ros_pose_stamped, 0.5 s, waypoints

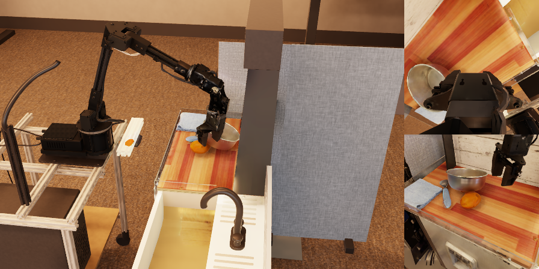R 327 -32 91, -12 8 -99, -67 -75 2, 37. Camera 433 -1088 761, -10 84 -53, 99 12 0
pose: {position: {x: 0.3271, y: -0.0320, z: 0.0914}, orientation: {x: -0.932, y: 0.356, z: 0.069, w: 0.016}}
gripper: {position: 0.0370}

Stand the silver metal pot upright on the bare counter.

pose: {position: {x: 0.3216, y: 0.0380, z: 0.1002}, orientation: {x: -0.915, y: 0.386, z: 0.112, w: -0.033}}
gripper: {position: 0.0380}
